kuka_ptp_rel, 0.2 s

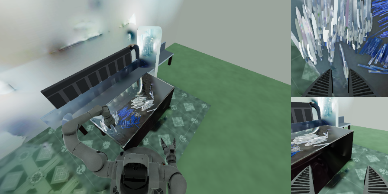R joints -128 6 8 -163 2 -17 9, 337 -257 165, 93 1 -38, 1 -100 1, 119. L joints -62 66 131 -98 -169 33 61, 466 332 76, 2 -1 -100, 43 -90 2, 36. Camera -119 -40 1316, 64 2 -76, 6 -100 2

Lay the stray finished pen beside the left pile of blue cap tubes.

L: PTP_REL {A1 0.87, A2 -2.70, A3 1.72, A4 2.89, A5 -1.54, A6 0.25, A7 -1.99}
L: GRIP(37.9)
